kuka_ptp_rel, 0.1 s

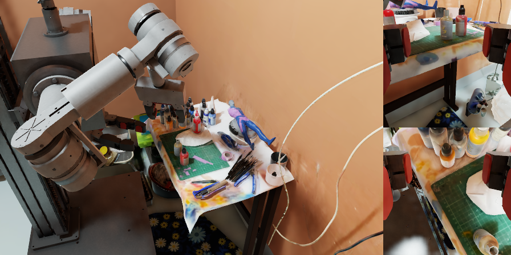R joints 23 109 133 77 -44 19 3, 330 151 112, 17 47 -87, 91 -41 -4, 106. L joints 98 59 28 -82 107 94 -122, 185 111 61, 85 -52 -9, -53 -85 -4, 106. Camera 139 -895 884, 22 75 -62, 96 -27 0

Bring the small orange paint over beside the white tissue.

R: PTP_REL {A1 -0.96, A2 1.72, A3 -0.35, A4 -2.23, A5 0.68, A6 0.91, A7 0.48}
R: GRIP(64.0)
